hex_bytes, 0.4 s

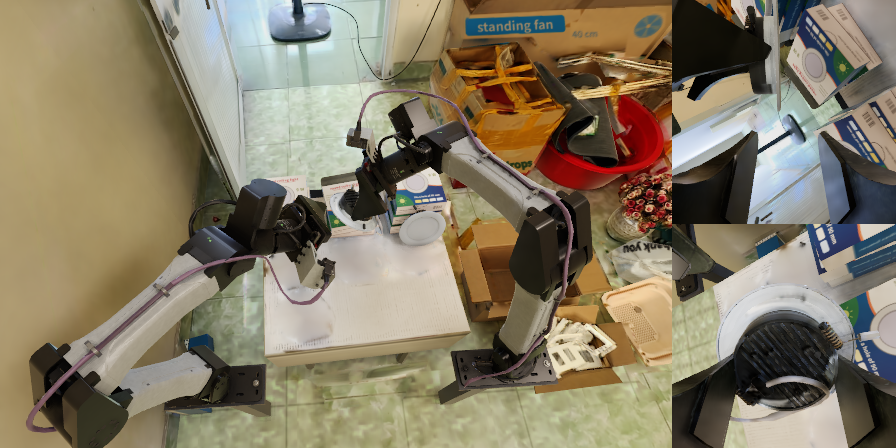R 32 688 452, -83 55 -11, 17 43 89, 75. L -54 651 397, 67 60 44, -49 80 -34, 49. Camera 896, -2 86 51, 100 2 0

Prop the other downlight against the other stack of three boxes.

8067FF8047F880A8069BE8078007FF80080080073F
